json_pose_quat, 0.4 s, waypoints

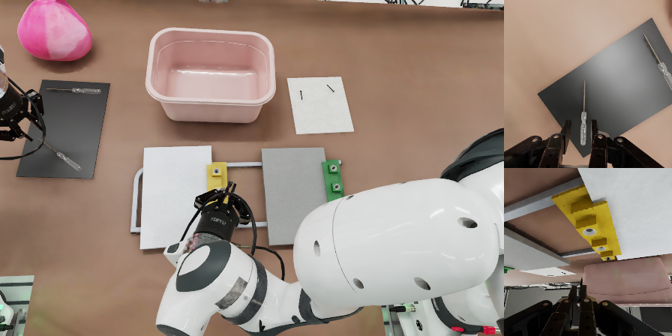R 256 -42 112, 83 -28 -48, 33 94 4, 5. L 399 419 118, 0 0 -100, 80 -60 1, 27. Camera 10 -9 859, 37 -11 -92, -4 -99 10
{"right": {"position": [0.256, -0.042, 0.112], "rotation": [0.506, 0.156, 0.846, -0.069], "gripper": 0.005}, "left": {"position": [0.399, 0.419, 0.118], "rotation": [0.002, 0.893, 0.449, 0.001], "gripper": 0.027}}

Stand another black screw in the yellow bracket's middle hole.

{"right": {"position": [0.260, -0.008, 0.080], "rotation": [0.514, 0.142, 0.841, -0.091], "gripper": 0.000}, "left": {"position": [0.399, 0.419, 0.117], "rotation": [0.002, 0.893, 0.450, 0.002]}}
